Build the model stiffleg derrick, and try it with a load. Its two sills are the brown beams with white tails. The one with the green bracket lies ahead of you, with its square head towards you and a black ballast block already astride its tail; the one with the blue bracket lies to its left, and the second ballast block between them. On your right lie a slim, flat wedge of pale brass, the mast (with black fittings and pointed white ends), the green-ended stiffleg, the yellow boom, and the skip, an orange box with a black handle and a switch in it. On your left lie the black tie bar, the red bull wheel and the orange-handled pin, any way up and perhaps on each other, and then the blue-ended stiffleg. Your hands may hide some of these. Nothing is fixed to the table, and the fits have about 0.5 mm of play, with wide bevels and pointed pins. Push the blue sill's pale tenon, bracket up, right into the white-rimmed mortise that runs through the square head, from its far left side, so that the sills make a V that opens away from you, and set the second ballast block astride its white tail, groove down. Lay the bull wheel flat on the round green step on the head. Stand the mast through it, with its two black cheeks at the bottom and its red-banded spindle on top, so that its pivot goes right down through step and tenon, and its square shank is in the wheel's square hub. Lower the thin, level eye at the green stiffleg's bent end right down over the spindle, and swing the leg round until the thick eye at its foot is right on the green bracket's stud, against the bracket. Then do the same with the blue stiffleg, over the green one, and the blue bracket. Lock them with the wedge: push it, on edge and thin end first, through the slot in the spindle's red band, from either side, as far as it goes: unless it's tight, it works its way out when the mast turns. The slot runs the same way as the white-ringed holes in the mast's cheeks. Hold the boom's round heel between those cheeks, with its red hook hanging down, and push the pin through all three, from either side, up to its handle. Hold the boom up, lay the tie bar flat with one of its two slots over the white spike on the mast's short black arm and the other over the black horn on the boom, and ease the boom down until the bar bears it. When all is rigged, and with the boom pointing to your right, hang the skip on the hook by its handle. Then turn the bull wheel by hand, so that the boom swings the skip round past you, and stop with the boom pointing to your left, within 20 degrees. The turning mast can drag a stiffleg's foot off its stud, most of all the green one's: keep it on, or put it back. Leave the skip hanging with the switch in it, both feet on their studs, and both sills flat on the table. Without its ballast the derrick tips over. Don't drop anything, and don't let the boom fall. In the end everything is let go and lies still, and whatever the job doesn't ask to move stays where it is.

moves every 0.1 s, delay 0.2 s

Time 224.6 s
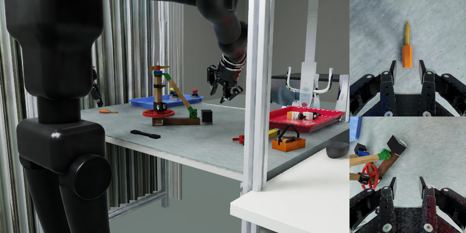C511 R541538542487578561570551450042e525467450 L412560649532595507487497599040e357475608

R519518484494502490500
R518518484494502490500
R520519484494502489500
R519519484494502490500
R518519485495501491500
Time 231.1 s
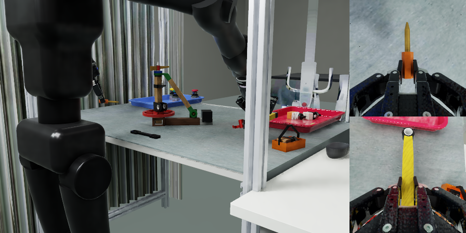C511 R574553526541582539580488441021e524472452 L416555640535594503481504598019e352473607

R492493502496493492490 L506499470494495497490
R490491503496492491490 L506500464493495497490
R493494502498495495490 L502500478496497498490
R494495501498495495490 L505500478496497498490
R492494503497493492490 L509499471495494497490
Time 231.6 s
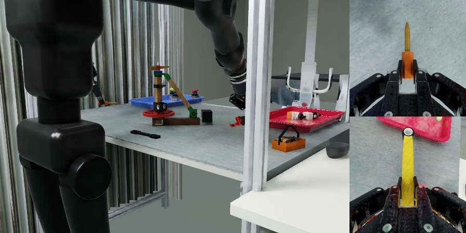C511 R570549528546579540583477450021e524470450 L419555626539592498475513596019e347473605

R489493504496492491490 L511499463493495496490
R493496502497495495490 L505500477496497498490
R492496502498495495490 L507500479496497498490
R490494503497493492490 L513498472494495497490
R487495504496492491490 L516499465493494496490
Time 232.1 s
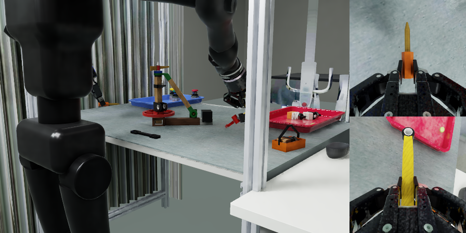C511 R566546530552575541585463461021e524468450 L423554613544590494467523592019e344474603

R492497503498496495490 L510500478496497497490
R491498503498495495490 L511500478495497498490
R489496504497493492490 L517499473494494497490
R486496505496492492490 L521498466493495496490e503520491
R491498504498495495490 L512499478495497497490e501515492
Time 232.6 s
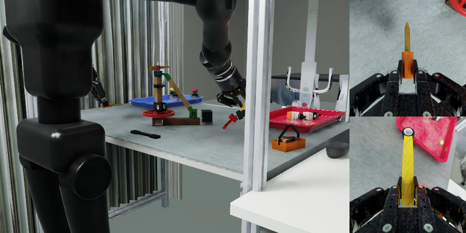C511 R560544532557570544582450474021e524467450 L430553600549587490459533585019e345478601

R490498505498495495490 L514500478495497497490
R487497505497493492490 L519500475494495497490
R484497507497492492490 L525498469493495496490
R490499504498495495490 L515499480496497497490
R490499505498495495490 L517498480498499498490
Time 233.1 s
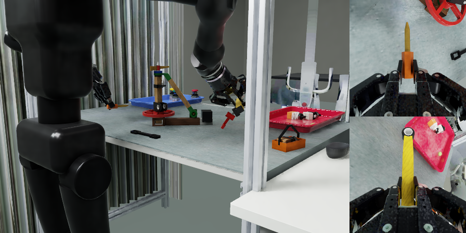C511 R554542534560564547577438486021e525467451 L439553588554583486453544577019e348486598

R487498506497493492490 L522499477498498499490
R483498507497491492490e499506502 L528497471497499498490
R489500504498495495490e499505500 L519498482
R488502503498496496490 L520497483
R485500506497493493490 L525498480
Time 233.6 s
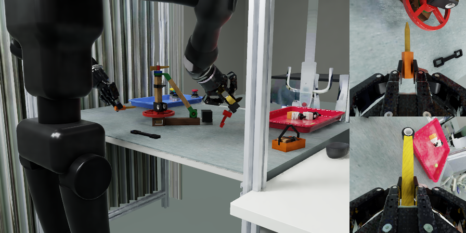C511 R549541537563559551570429497021e525468453 L448552577557581485452548574019e355493595

R483499507496491492490 L531497474
R489499505498495495490 L520498483
R489500505498495495490 L521498485
R485499506497493492490 L526499483
R482500507496492492490 L533497477e531517487
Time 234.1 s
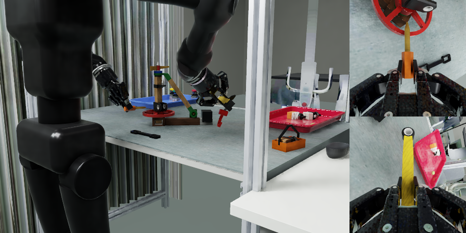C511 R543540539564554555560420508021e525470455 L459552569556581485451547574019e365500593

R488500505498494496490 L521498485e519512489
R485499507497492493490 L508498493
R478498509495489488490
R472500512495488487490
R473500512495488487490
